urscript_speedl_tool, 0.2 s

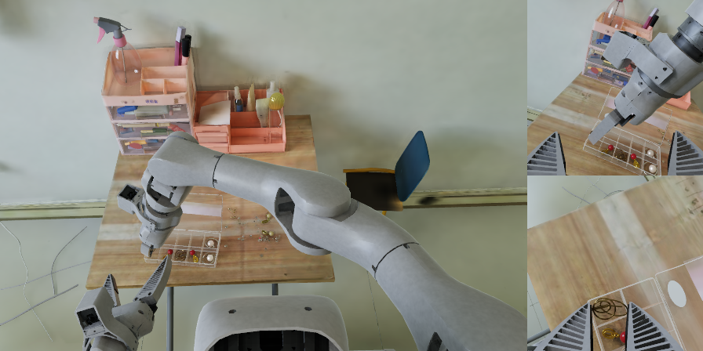R -282 944 597, -29 94 17, 41 -3 91, 37. L -264 824 461, -2 35 93, 94 -31 14, 119. Camera 995, -1 75 66, 100 1 0

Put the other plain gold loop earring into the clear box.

speedl(in_tool([-0.019, -0.004, 0.019, 0.00, 0.00, 0.00]), a=5) # right
rq_move(186) # right
speedl(in_tool([0.000, 0.000, 0.000, 0.00, 0.00, 0.00]), a=5) # left
rq_move(3) # left
